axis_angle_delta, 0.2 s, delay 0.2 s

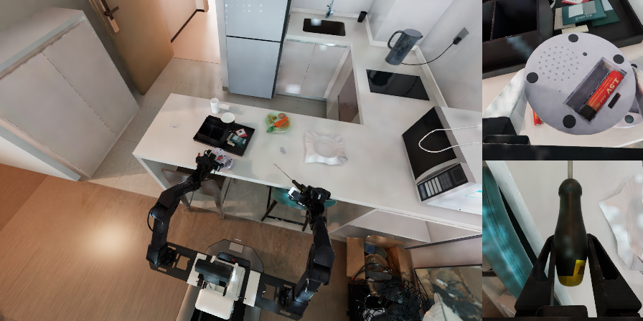R 504 -276 89, 78 32 -54, 62 -32 72, 28. L 564 214 101, 94 -11 -32, -19 -95 -23, 88. Camera 26 -81 1023, 51 14 -85, 28 -96 0

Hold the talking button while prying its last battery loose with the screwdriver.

right position: 1.4 -1.1 -1.7; rotation: 0.71 0.47 -0.53 11.5; gripper: 0.0
left position: -0.3 6.7 0.1; rotation: -0.28 -0.03 0.96 11.8; gripper: 4.7
